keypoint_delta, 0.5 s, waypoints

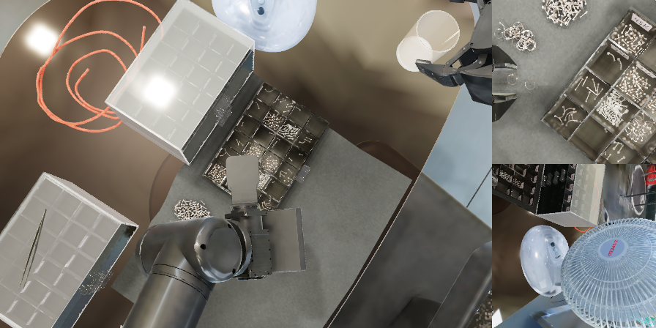R 252 742 314, -74 56 37, 42 -4 91, 105. L 6 948 9, 1 100 0, 100 -1 7, 24. Camera 976, 0 99 16, 100 0 0

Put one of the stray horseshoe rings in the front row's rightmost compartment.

R500500500 L500502498503499497493499499
